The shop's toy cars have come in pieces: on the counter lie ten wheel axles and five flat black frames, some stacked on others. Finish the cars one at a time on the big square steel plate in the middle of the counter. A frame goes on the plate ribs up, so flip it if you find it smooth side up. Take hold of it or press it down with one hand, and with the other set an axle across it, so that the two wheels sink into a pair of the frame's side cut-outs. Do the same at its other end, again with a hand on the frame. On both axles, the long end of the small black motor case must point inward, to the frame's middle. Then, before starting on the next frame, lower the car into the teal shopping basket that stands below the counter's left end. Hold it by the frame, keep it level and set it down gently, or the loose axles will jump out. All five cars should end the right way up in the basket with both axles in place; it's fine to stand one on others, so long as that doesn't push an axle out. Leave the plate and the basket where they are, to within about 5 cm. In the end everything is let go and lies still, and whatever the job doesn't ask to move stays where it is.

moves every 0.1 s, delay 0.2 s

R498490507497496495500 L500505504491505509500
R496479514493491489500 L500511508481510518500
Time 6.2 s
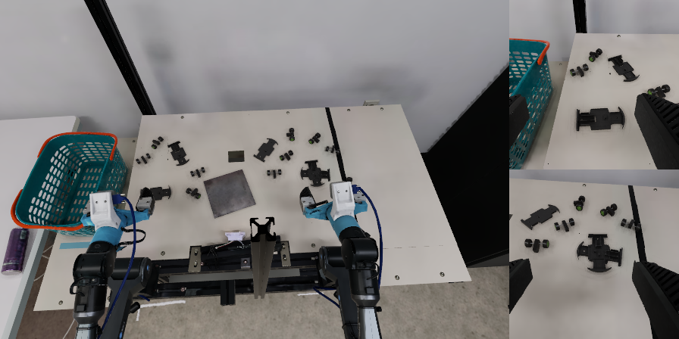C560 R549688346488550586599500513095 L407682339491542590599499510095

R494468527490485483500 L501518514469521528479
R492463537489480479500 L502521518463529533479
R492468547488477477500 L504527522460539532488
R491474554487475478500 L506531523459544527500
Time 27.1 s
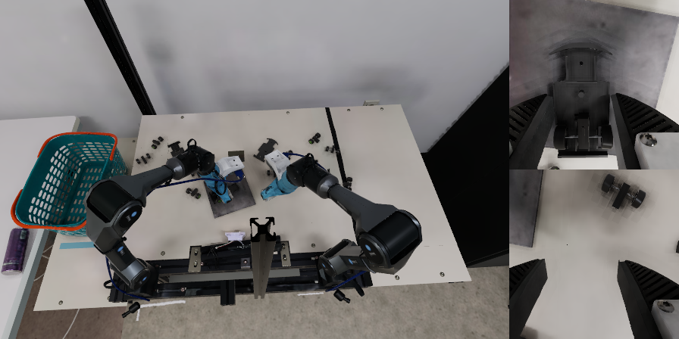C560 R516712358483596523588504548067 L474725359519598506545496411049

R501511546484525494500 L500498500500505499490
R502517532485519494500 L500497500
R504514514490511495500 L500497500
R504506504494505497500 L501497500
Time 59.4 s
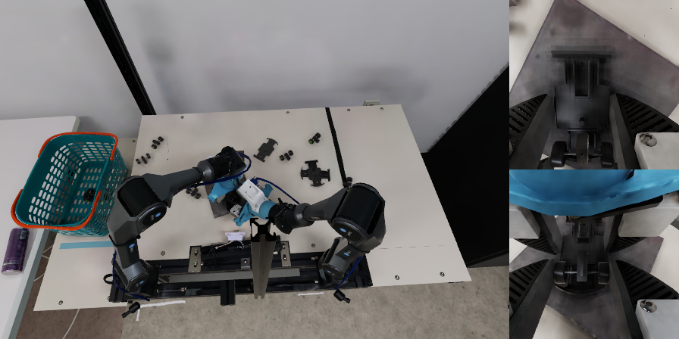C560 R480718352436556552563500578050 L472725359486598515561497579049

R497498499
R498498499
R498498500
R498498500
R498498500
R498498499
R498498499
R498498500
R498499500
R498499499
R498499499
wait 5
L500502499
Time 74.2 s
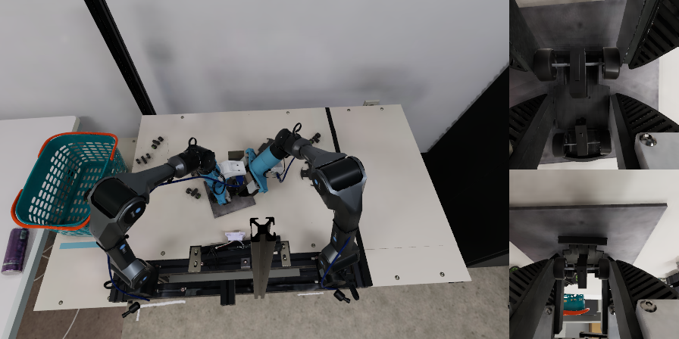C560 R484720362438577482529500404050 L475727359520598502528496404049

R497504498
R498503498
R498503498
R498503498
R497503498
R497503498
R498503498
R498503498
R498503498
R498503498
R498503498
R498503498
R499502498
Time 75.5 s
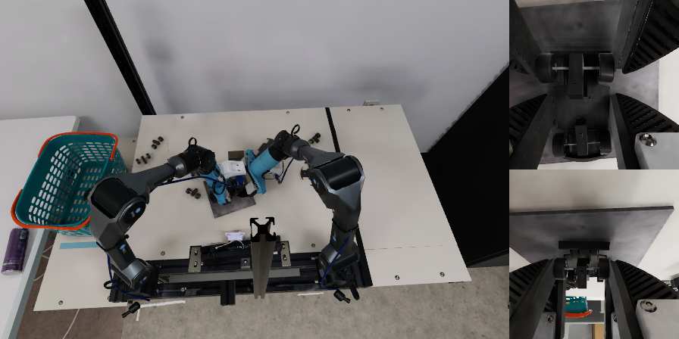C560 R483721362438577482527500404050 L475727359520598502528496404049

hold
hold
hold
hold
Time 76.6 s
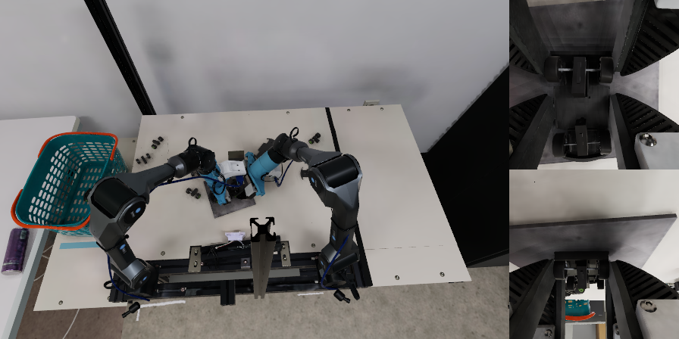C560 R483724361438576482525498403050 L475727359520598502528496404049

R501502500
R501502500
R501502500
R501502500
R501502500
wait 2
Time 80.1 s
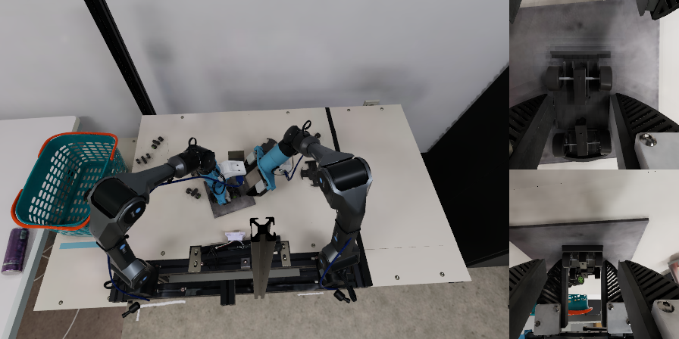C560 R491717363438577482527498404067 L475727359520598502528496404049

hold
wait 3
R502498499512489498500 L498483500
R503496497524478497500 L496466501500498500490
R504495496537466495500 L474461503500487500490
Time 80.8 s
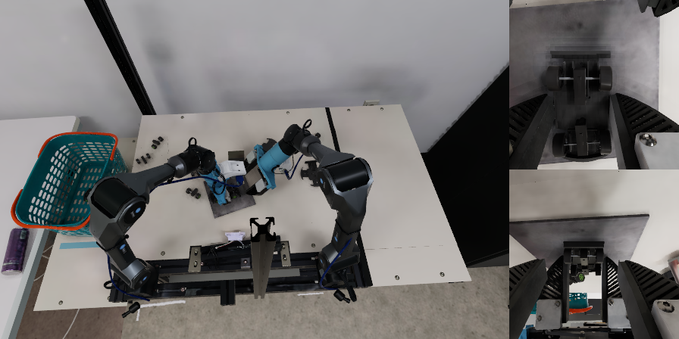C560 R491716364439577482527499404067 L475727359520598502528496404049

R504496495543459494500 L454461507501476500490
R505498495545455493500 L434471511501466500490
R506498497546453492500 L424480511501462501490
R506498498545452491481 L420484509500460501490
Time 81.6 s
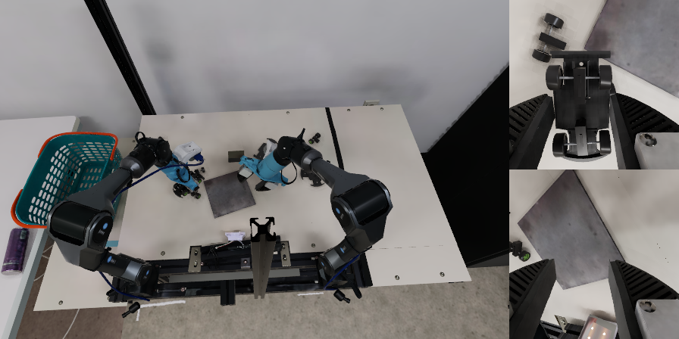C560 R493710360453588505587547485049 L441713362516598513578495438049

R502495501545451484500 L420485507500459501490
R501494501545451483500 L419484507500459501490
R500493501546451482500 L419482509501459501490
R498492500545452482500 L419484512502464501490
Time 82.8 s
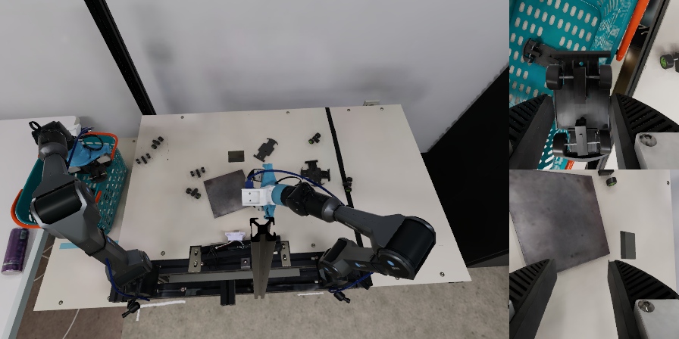C560 R494705352446569548490438578048 L362707373495598521592497540049

R485488484546466484500 L455537524499517503490
R489490490531479490500 L466553527498528503490
R495492497518490496500 L470558532498534504490
R498494501507498501500 L471559534499531505490
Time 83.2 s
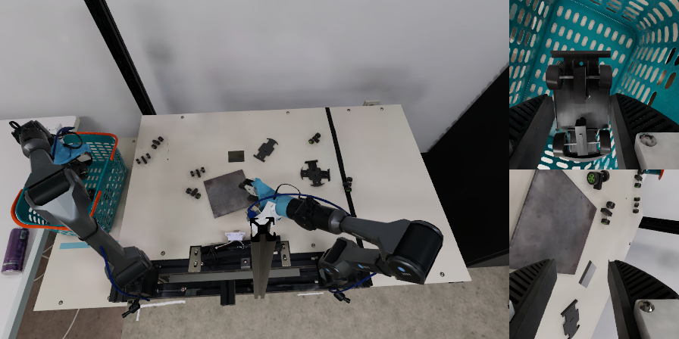C560 R491704347434555551452417528048 L343717378495598519594498535049

R498496501503499502500 L470558534500527506490
R498497500503500502500 L472555533502516506490
R498497500 L474551531503508506490
R499497501 L479539527503502506490
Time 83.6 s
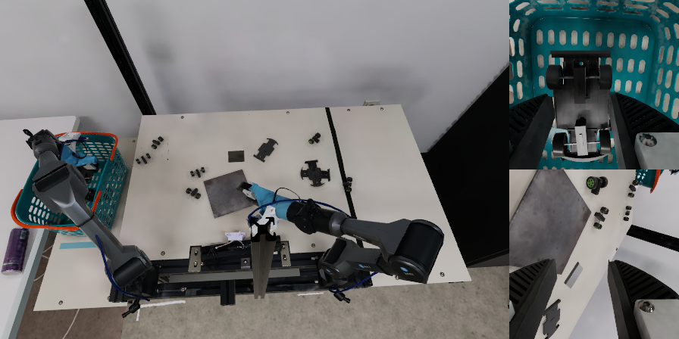C560 R490703347432552552449416518048 L336740387499599517600500502049

R499498501 L482528523503500506490
R499498501 L486511516503500505490
R499498501 L491498512502500504490
L494491509502501503490
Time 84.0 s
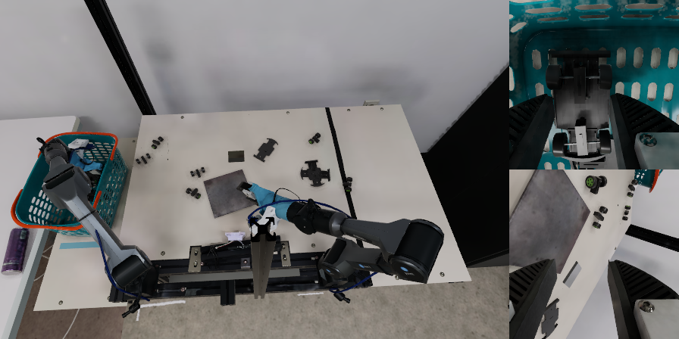C560 R490703347432551553449416517048 L330757393497598518600503499049

L495489508502501503490
L496491506
L497491506
L497491506
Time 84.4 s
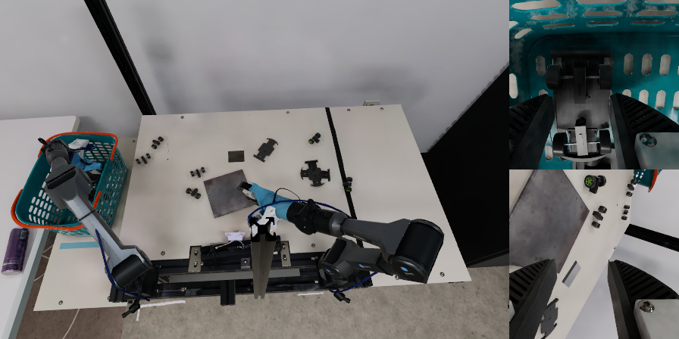C560 R490702347432551553450415516048 L329758394496598518600504499049

L497491506
L496491506
L497491506
L497492504
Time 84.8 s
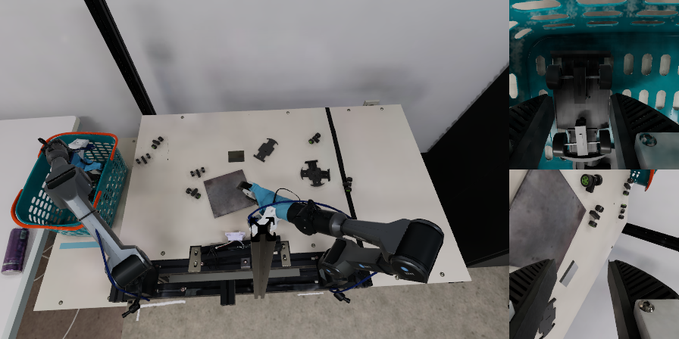C560 R490702347431549554451414516048 L329757394496598519600504499049

L498494503
L498494503
L498494503
L498494503
L498494503
L498494503
L498495502
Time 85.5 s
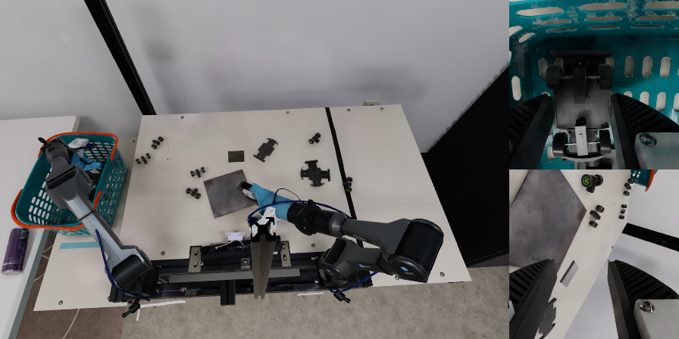C560 R490702347432549554451414516048 L329757395495598519600505498049

L498495502
L499496501
L499497501
L499497500
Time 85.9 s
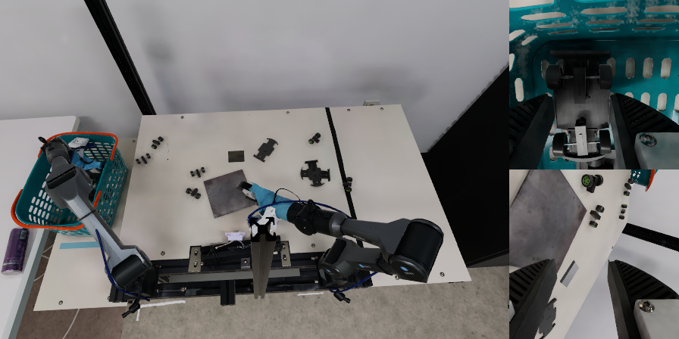C560 R490702347432549554451414516048 L328756395494598519600506498049

L500497500
L500498500
L500497500
L499500499
L499503499
L499504498
L499507498
L499509496
L500510495
L501512495
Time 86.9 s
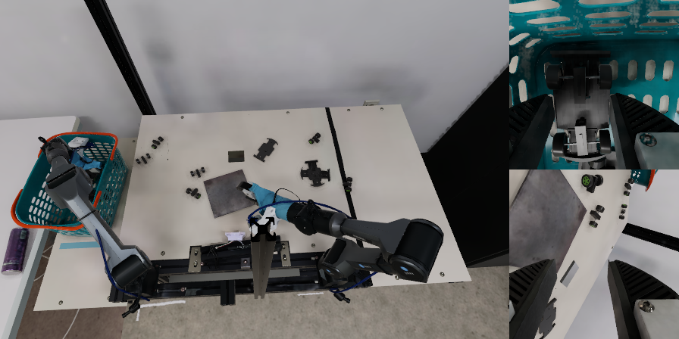C560 R490702347432549554451414516048 L328756396494598520600507498049

L500513496
L500512496
L501513496
L501514496
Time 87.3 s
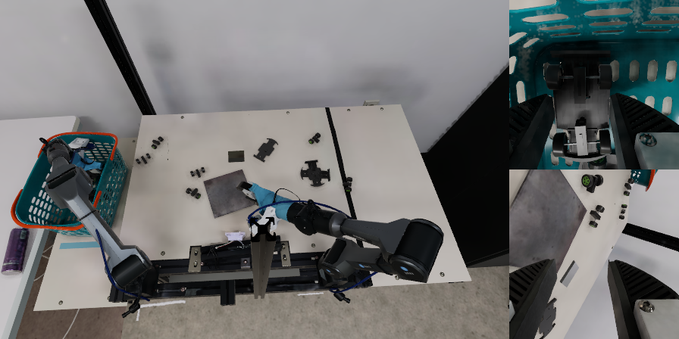C560 R490702347432549554451414516048 L328758396493598520600507498049

L500515496
L501516495
L500500500500500500490
L500500500
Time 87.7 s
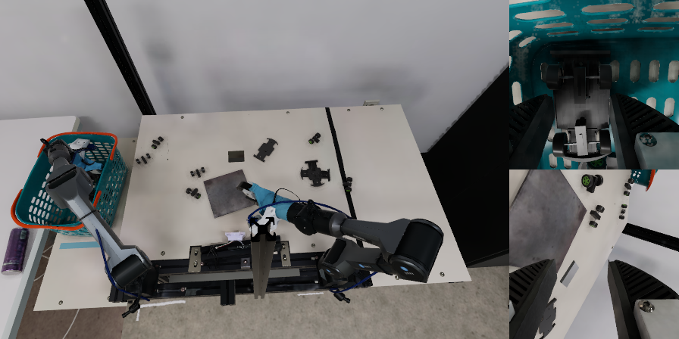C560 R490702347432549554451414516048 L328759396493598520600508498049

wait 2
L500502500
L500504500
L500506500
L500508500
L500510500
L500512500
L500513500
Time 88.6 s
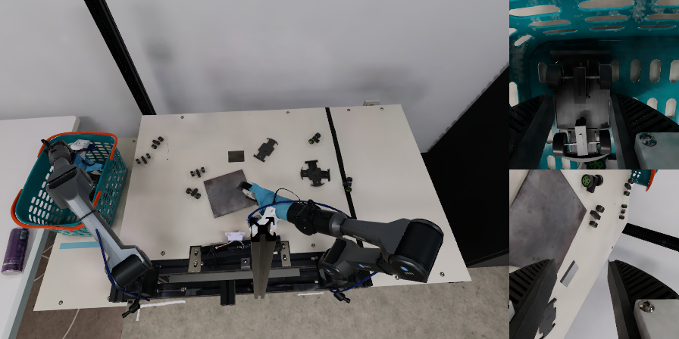C560 R490702347432549554451414516048 L328760395493598520600508498049

L500513499
L500513499
L500513499
L501512499
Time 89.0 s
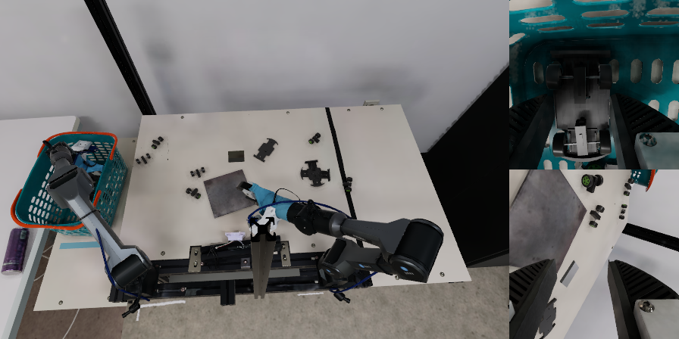C560 R490702347432549554451414516048 L328762396493598520600508498049

L501511499
L501511499
L501511498
L501511499
L501511499
L501511499
L500500500
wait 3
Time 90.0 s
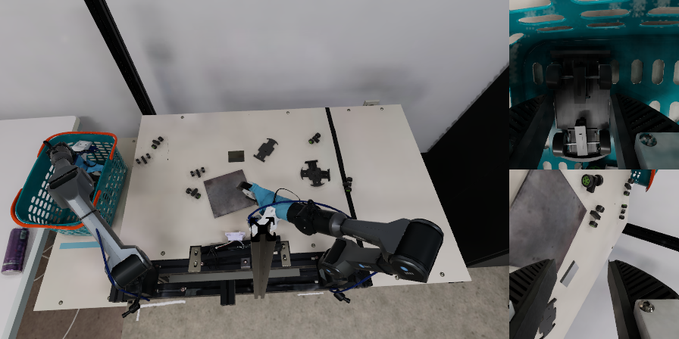C560 R490702347432549554451414516048 L327762396492598521600508498049

hold
L501501499500500500514
L501501499500500500509
L501501499500500500506
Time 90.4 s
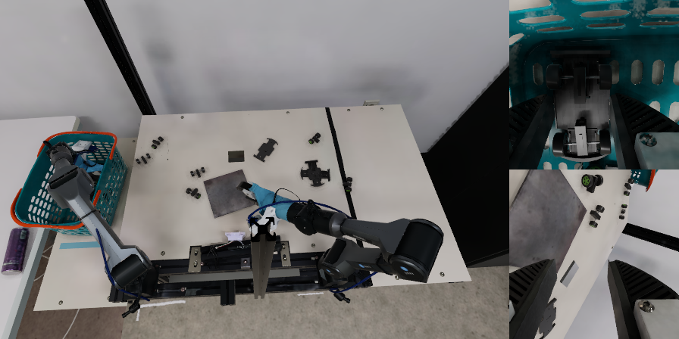C560 R490702347432549554451414516048 L327762396492598521600508498050

L501501499
L501501499
L501501498
L501501498
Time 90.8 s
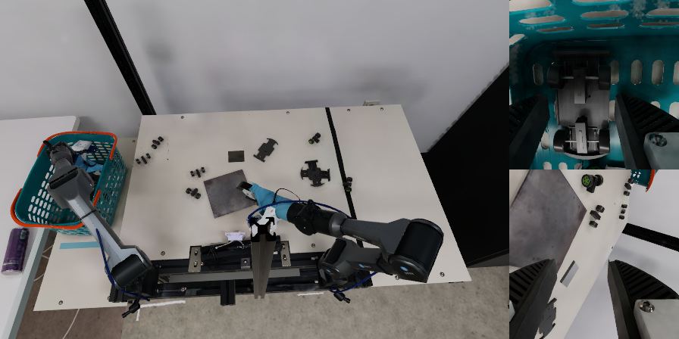C560 R490702347432549554451414516048 L327762396492598521600508498058

L501502499
L503484494
L505465489
L512441480499500497500
L516423474499499495500
L523417468500492493500
L527418463500484492500
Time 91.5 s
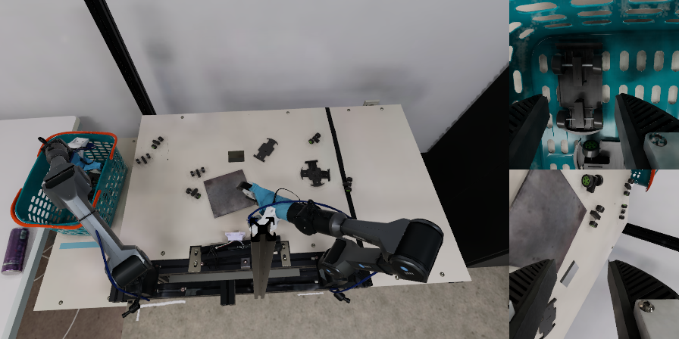C560 R490702347432549554451414516048 L330751393493598521600508497058

L531422460501472492500
L533424460503462493500
L541434462503464494500
L547444463502469496500
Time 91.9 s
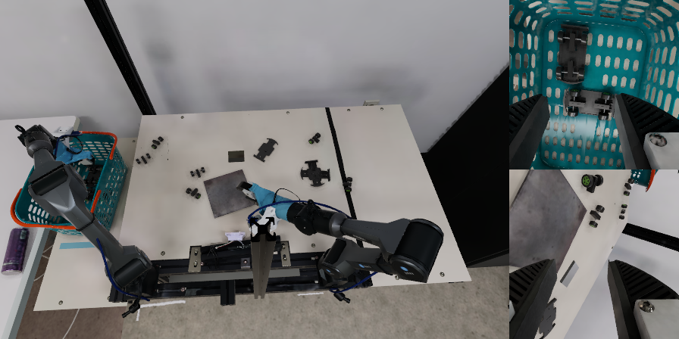C560 R490702347432549554451414516048 L338724384495598521599501516058

L565467468500488497500
L579486471498502497500
L586498473497512498500
L586501476498515499500
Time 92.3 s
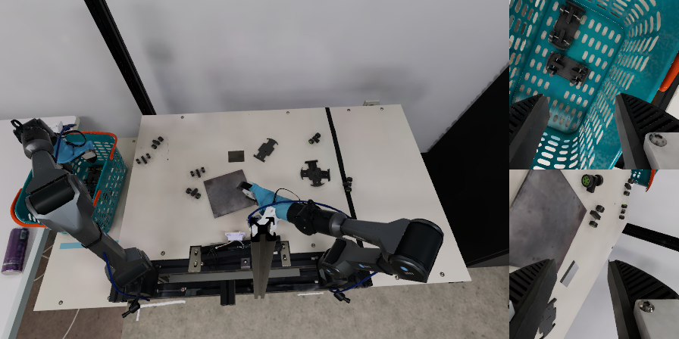C560 R490702347432549554451414516048 L354706373493597522591497542058

L584500483500515500500
L583500487501515501500
L582501502503514501500
L582503514504514501500
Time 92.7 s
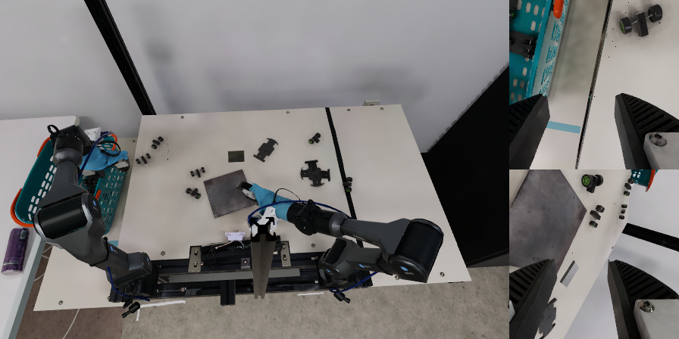C560 R490702347432549554451414516048 L384706367499598520597496525058

L582504522506514501500
L582505525506514501500
L581508525505514500500
L581508527505514500500
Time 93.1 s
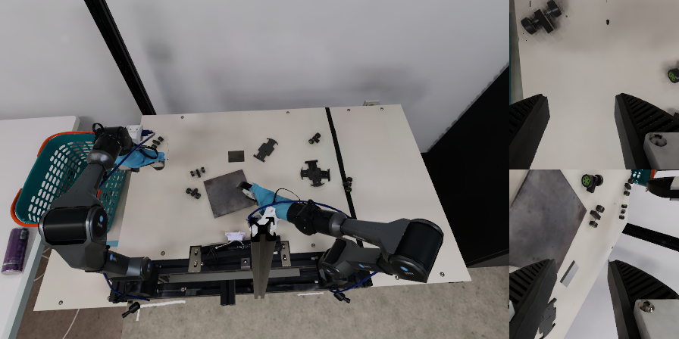C560 R490702347432549554451414516048 L412707373502597524600497507058

L582506529506514499517
L583505530506514499517
L583505529506514499510
L583505529506514498500
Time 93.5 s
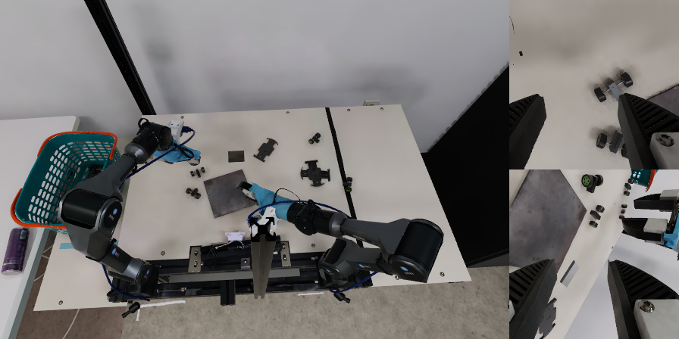C560 R490702347432549554451414516048 L440710382506596527599497489068

L583505529506514498500
L583505529506514497500
L584505528506514497500
L583505527505515497500
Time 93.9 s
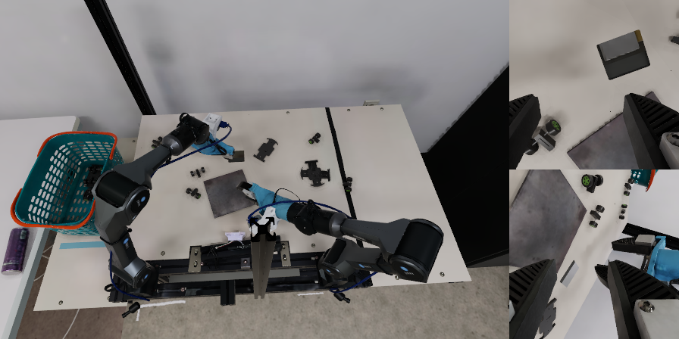C560 R490702347432549554451414516048 L468712392513594531596496472074

L583506524504516497500
L581507523503516498500
L560518514499512500500
L538529506496508502500
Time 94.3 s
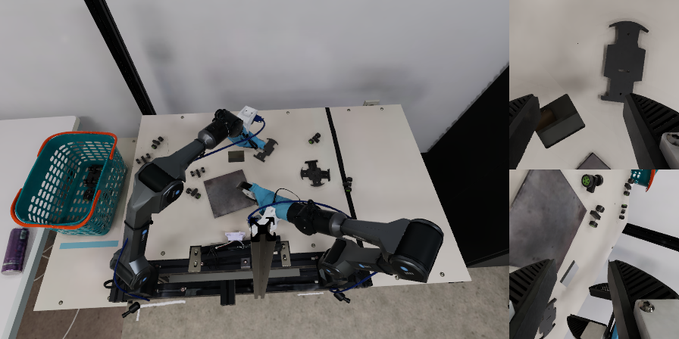C560 R490702347432549554451414516048 L496714404522591535589496455074

L515525500496503502500
L504514498497501502500
L500503498
L501497499
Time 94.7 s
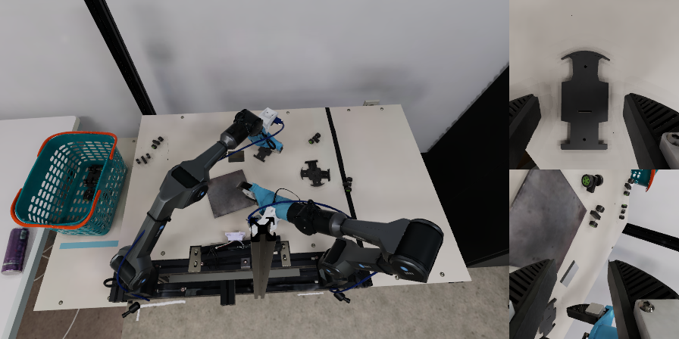C560 R490702347432549554451414516048 L509722407524592531585495448074

L501497499
L500498498
L500499498
L500500498
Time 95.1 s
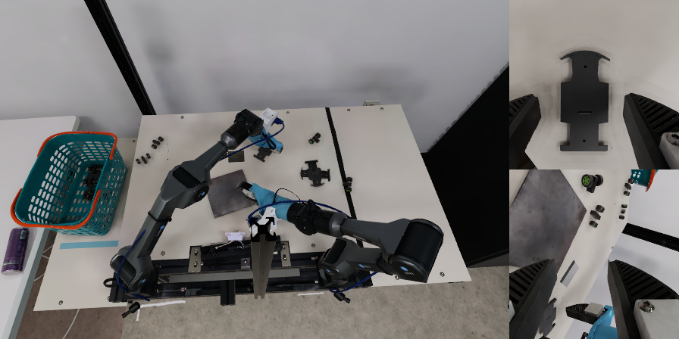C560 R490702347432549554451414516048 L509722407524592531585495448074

L500500498
L500499498
L500499498
L500499498
L500500498
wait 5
L501502498
L501505498499501500500
L501506498
L501508498
L501511499499501501500
L502509500
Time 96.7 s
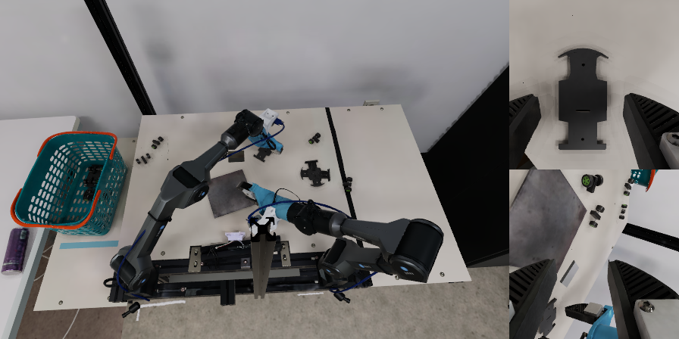C560 R490702347432549554451414516048 L509723407524592530585495447074

L503509501
L503508502
L503506502
L502508502
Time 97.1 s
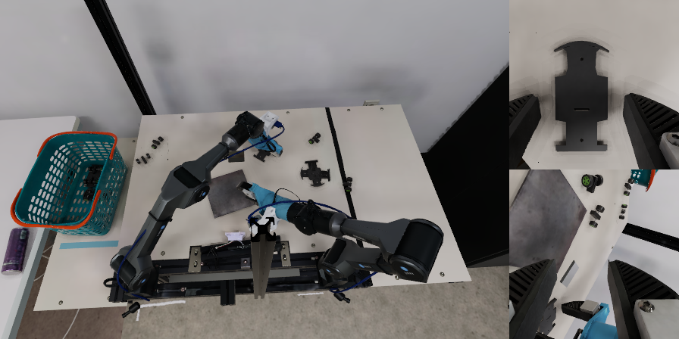C560 R490702347432549554451414516048 L509725406523593528584496447074

L501509501
L501508501
L502507502
L501508501
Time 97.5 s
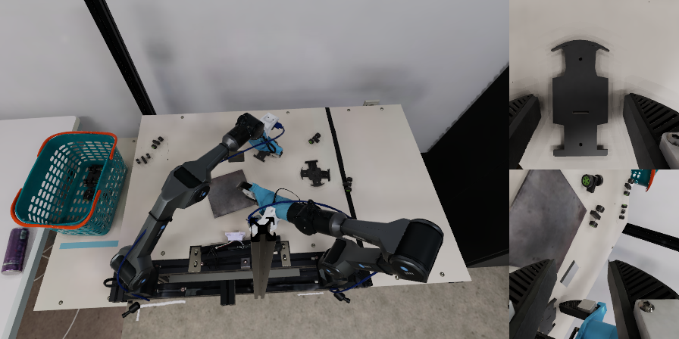C560 R490702347432549554451414516048 L509727406523593529584496446074

L501510501
L500512500
L500500500
hold
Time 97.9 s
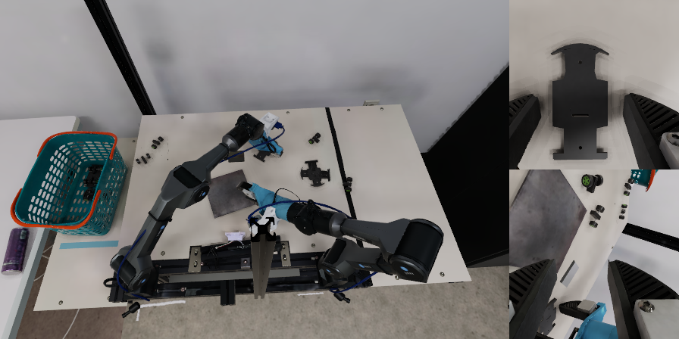C560 R490702347432549554451414516048 L509727407524592530584495446074

hold
hold
hold
hold
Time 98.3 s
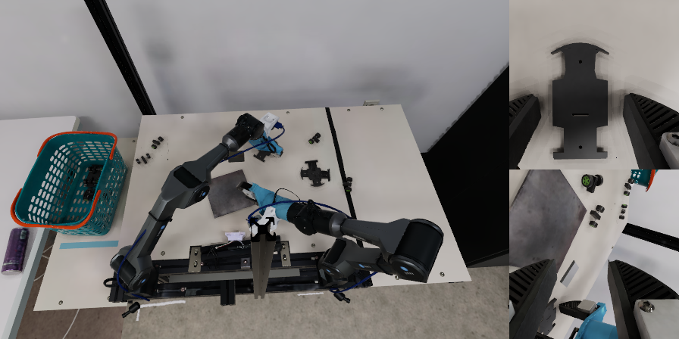C560 R490702347432549554451414516048 L509727406524593529584496446074

L501502501501500499463
L501502500501500499463
L500502500500500500475
L500502499500500500488
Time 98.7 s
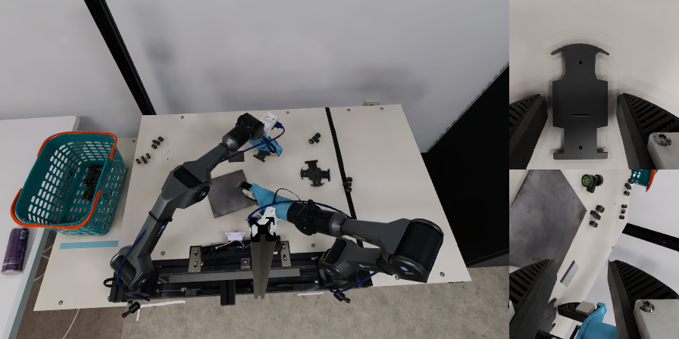C560 R490702347432549554451414516048 L509727407524593530584496446055

L500502500500500500488
L500503499500500500488
L496488495499498500490
L492474490498496499490
L478472473492479497490
L466473460488463493490
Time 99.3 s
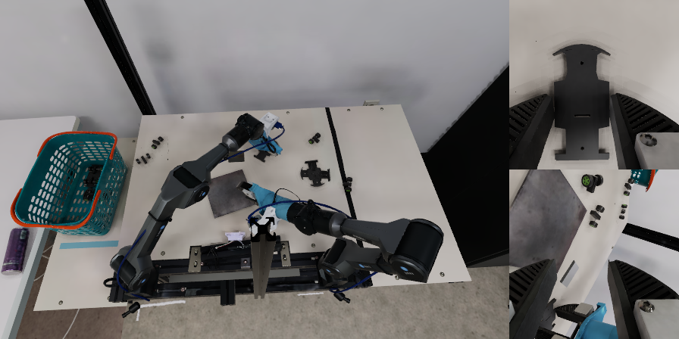C560 R490702347432549554451414516048 L509726406523593529584496446049

L458480451484450491490
L456484451484446491490
L456486453484444491490
L456486453484444491490
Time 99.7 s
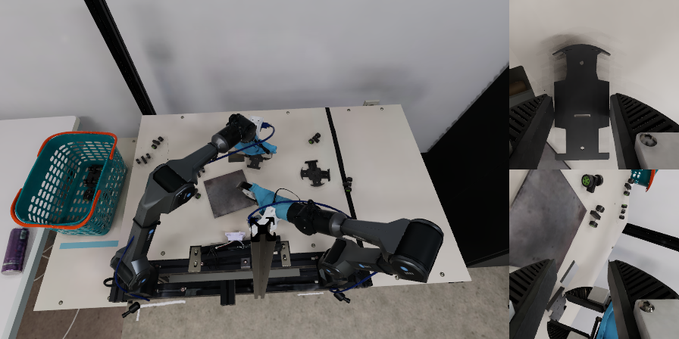C560 R490702347432549554451414516048 L498719391518596523598485484049

L455487451484444491490
L454488450483444491490
L457489454484448491490
L460491458485452492490
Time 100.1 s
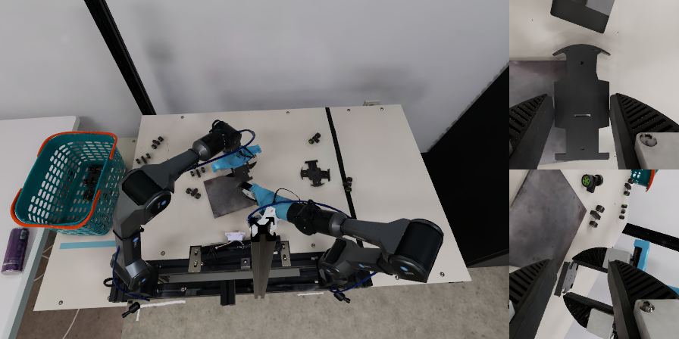C560 R490702347432549554451414516048 L484715374513598515587481546049

L474494473490468495490
L486497486495483498490
L493498496498494499490
L495499498
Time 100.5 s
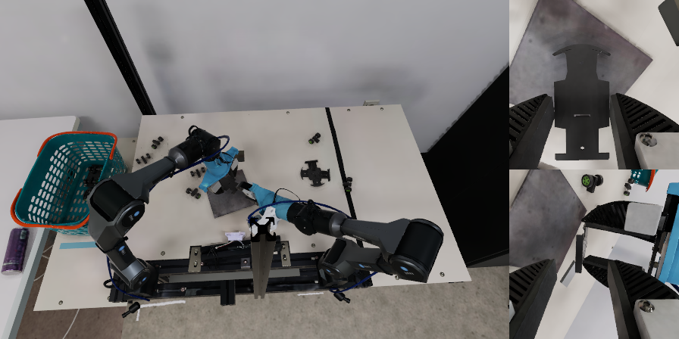C560 R490702347432549554451414516048 L474713361515598508555485582049

L495499498
L495499499
L495499499
L495499499
